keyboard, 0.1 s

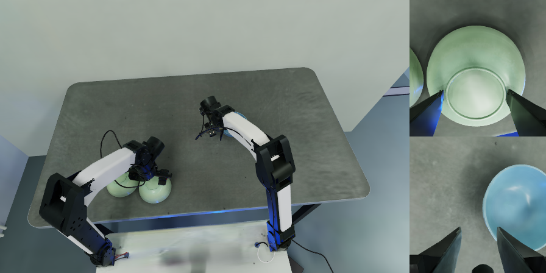R 55 841 590, 6 89 46, 90 -24 36, 34. L -212 881 365, 0 100 2, 99 1 -16, 64. Camera 948, -1 84 54, 100 1 0

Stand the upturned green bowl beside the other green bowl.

R> d2 f9 w6 L> r1 z12
